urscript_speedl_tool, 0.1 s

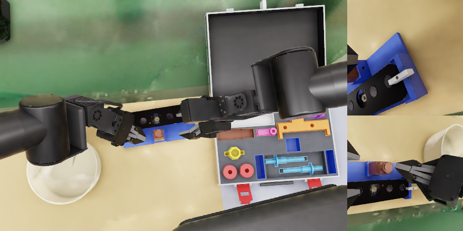R 27 781 102, -63 77 -9, -15 -1 99, 40. L -91 832 74, 47 87 -19, 36 1 93, 0. Camera 904, 0 99 15, 100 0 0

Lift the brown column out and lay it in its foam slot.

speedl(in_tool([-0.001, -0.016, 0.044, 0.01, 0.13, 0.00]), a=5) # right
rq_move(159) # right
speedl(in_tool([0.000, 0.000, 0.000, 0.00, 0.00, 0.00]), a=5) # left
rq_move(255) # left
